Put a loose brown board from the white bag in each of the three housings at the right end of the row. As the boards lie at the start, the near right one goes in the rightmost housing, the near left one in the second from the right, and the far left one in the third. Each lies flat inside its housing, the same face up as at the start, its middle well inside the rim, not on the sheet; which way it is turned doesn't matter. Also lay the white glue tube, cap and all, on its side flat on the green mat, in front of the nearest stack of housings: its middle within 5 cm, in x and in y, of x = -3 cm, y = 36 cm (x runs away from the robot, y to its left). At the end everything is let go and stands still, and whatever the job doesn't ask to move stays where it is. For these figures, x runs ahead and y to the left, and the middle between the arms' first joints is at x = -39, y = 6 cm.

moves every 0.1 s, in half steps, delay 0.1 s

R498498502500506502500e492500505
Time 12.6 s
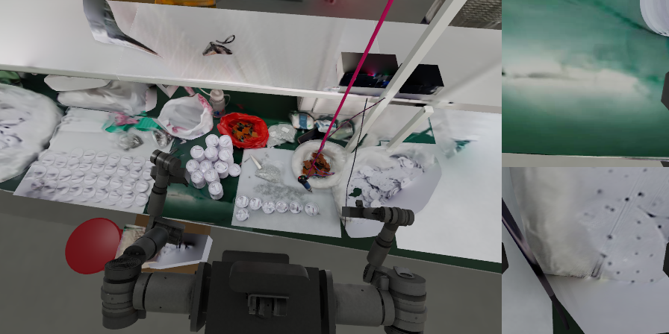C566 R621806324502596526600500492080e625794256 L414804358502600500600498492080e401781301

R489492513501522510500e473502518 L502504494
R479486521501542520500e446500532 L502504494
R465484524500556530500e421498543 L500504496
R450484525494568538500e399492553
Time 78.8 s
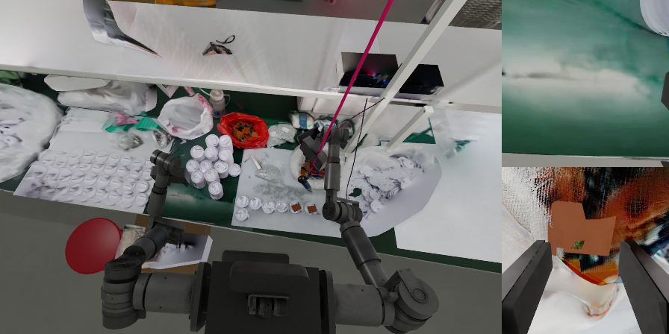C566 R577813388499600499554499416034e581750311 L414804358502600500600498492080e401781301

hold
R500504500500504500516
R502508502500506500516
R502510502500506500505
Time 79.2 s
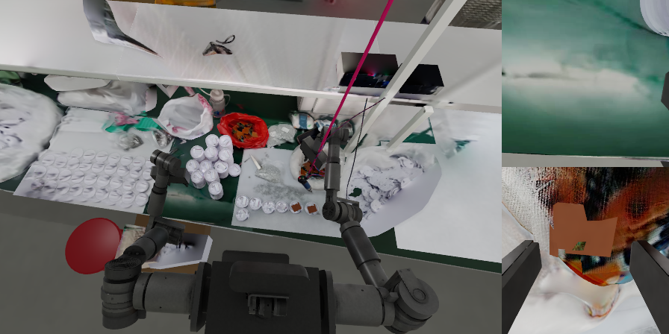C566 R577813389499600499553500415048e581750311 L414804358502600500600498492080e401781301

R502510502
R500508500500504500500
R500506500500506500500
R500506502e514504503
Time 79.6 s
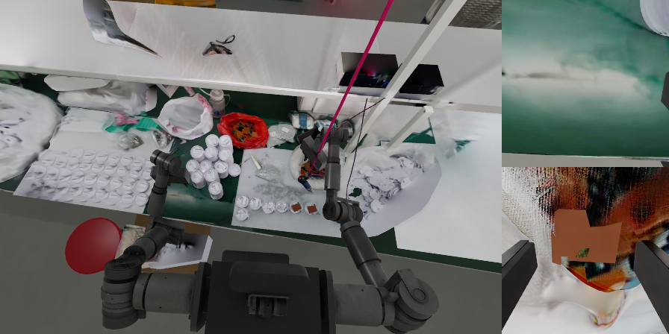C566 R577814389499600500550500413050e582750311 L414804358502600500600498492080e401781301

R500506500500504500500e516504503
R508506501
R502506500
R502506500498504500500
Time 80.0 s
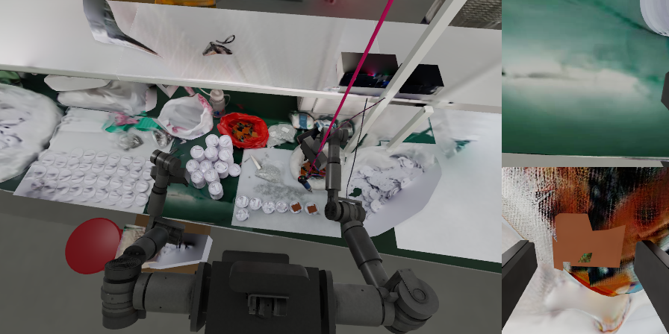C566 R577816390499600500548500412050e584751312 L414804358502600500600498492080e401781301

R502504502
R502504502
R500504500500502500500
R500504500
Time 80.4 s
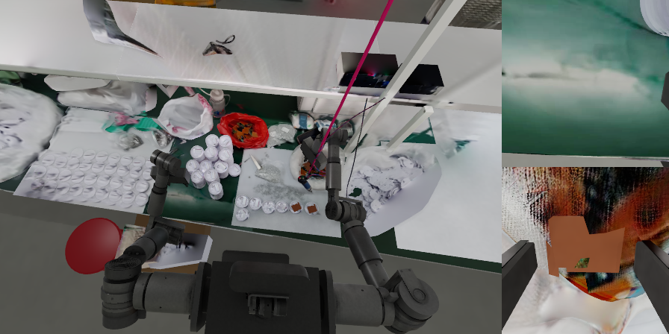C566 R578817389499600499547499412050e584751312 L414804358502600500600498492080e401781301

R500504500
R500504500
R500506500
R500504498e510508499
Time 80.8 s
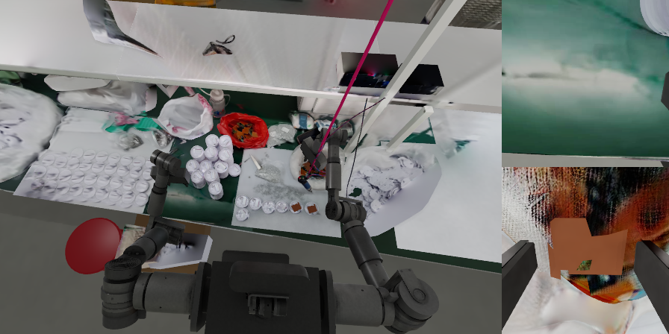C566 R578818390499600499546499411050e585751312 L414804358502600500600498492080e401781301

Re510506499
R506502500
hold
hold
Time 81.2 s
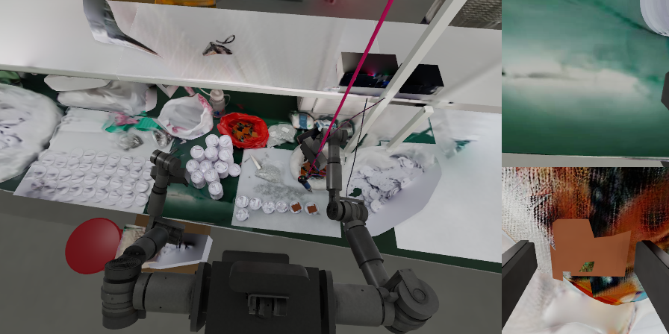C566 R578818390499600499546500411050e586752312 L414804358502600500600498492080e401781301

hold
hold
R500506500e498504498
R500518498e498508494
R498520494e498510494
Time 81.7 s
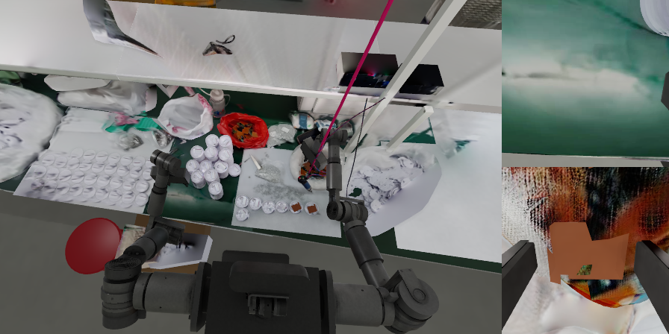C566 R578819390500600499546500411050e586752312 L414804358502600500600498492080e401781301

R500512494e500506496
R500504498
hold
hold
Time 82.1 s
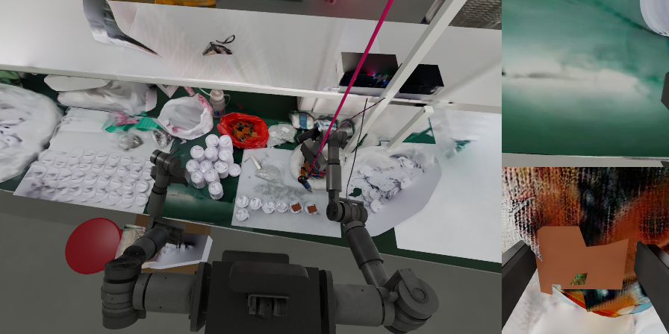C566 R578821389499600499546499411050e586753311 L414804358502600500600498492080e401781301

hold
R500500500500500498483
R500500500500500498483
R500500500500500500493
R500500500500500500494
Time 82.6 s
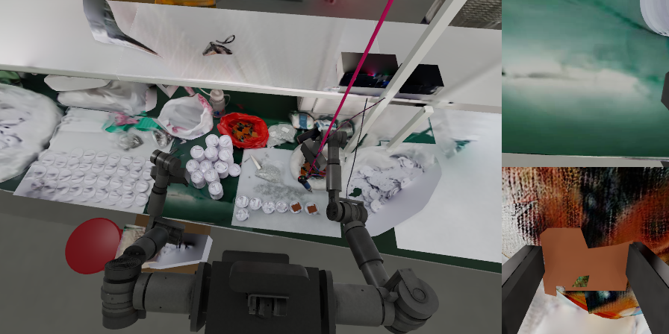C566 R578821389500600499545499411040e586753311 L414804358502600500600498492080e401781301

R500500500500500500494
R500500500500500500504
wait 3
R500492500
R500484500
R500478502500496500500
R500476502500490500500
R500476502502488500500
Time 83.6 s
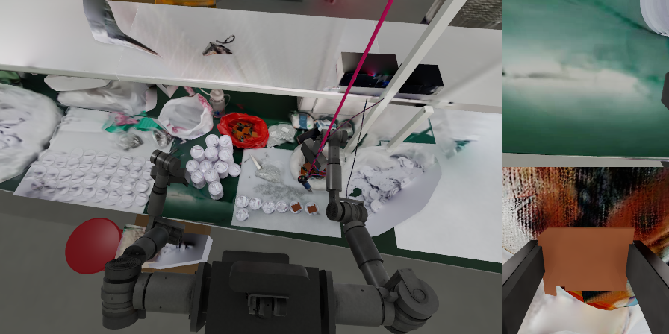C566 R579818389500600498548498412040e585752312 L414804358502600500600498492080e401781301

R500476500500490500500
R498476500500490500500
R500474502500488500500
R500486502500494500500
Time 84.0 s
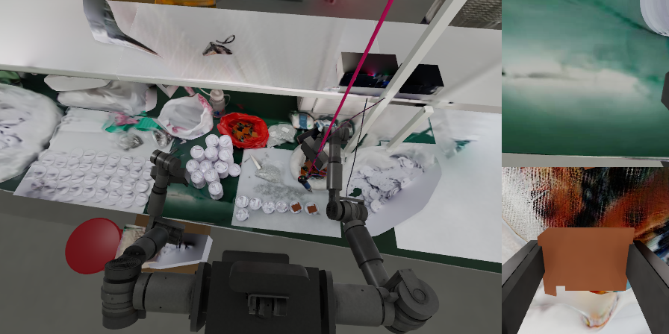C566 R578814389500600498554499416040e585751312 L414804358502600500600498492080e401781301

hold
hold
hold
R500500500500500500507
hold
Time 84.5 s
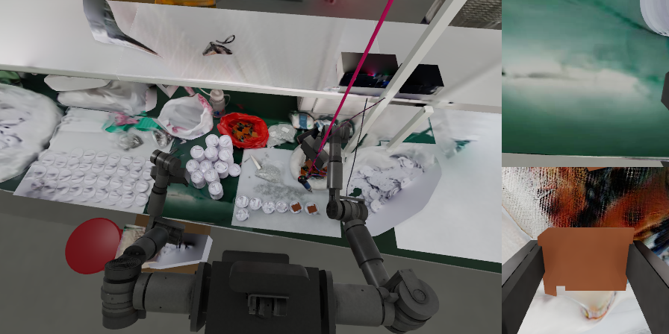C566 R578812389500600498555499417040e585750312 L414804358502600500600498492080e401781301

hold
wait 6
R504496498502502500500e496506496
R517484491502512504500e489514489
R537472480502524506500e483518481
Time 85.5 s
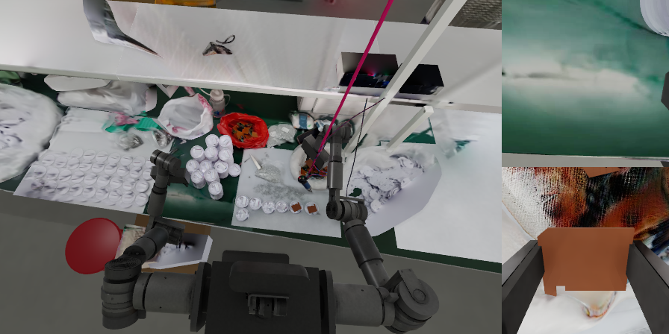C566 R580810389500600500553500415040e584751312 L414804358502600500600498492080e401781301

R554476460501532508500e476526475
R563488446499538510500e476528471
R558498442497536508500e480524475
R535506456494524506500e487516483
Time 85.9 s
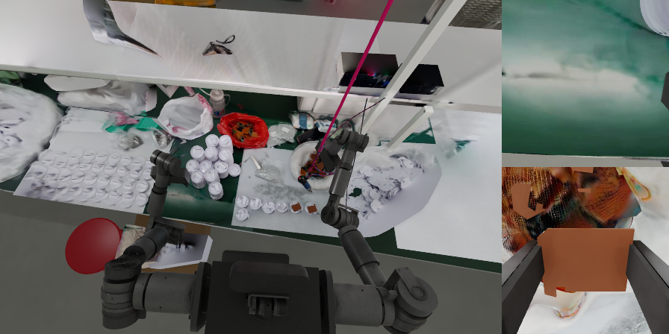C566 R593806379494600500528501404040e580756307 L414804358502600500600498492080e401781301

R513506479498508504500e493506492
hold
hold
hold
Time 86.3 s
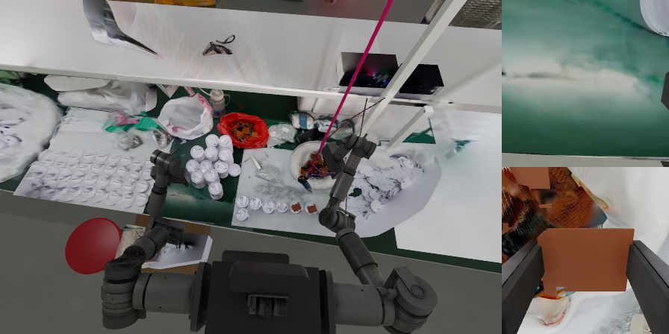C566 R595807376493600499524501403040e579757306 L414804358502600500600498492080e401781301

hold
R501502492498504500500e504506496
R506512468496514504500e511530483
R512522437497526508500e521560461
R512530409495532508500e530582440
